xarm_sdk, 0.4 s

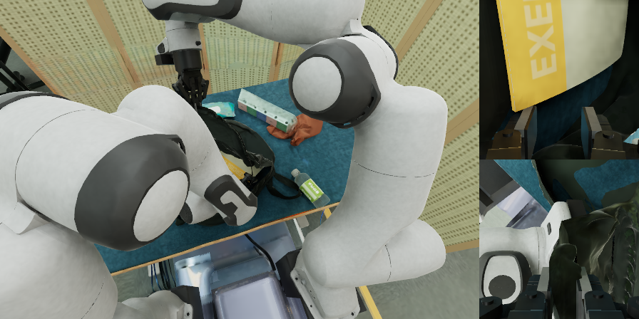R 485 8 322, -63 7 -77, 53 -70 -49, 13. L 333 -128 35, 36 -70 -62, 29 -55 79, 28. Camera 0 8 808, 50 -14 -86, -27 -96 0
right.set_servo_cartesian([484.6, 8.3, 321.9, -147.8, 23.8, 51.3])
right.set_gripper_position(127)
left.set_servo_cartesian([333.4, -127.7, 35.4, 128.2, 0.2, 27.6])
left.set_gripper_position(280)

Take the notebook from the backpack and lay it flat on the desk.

right.set_servo_cartesian([484.5, 8.2, 322.0, -147.9, 23.8, 51.3])
right.set_gripper_position(1)
left.set_servo_cartesian([339.0, -118.1, 44.6, 128.1, 0.3, 28.4])
left.set_gripper_position(278)
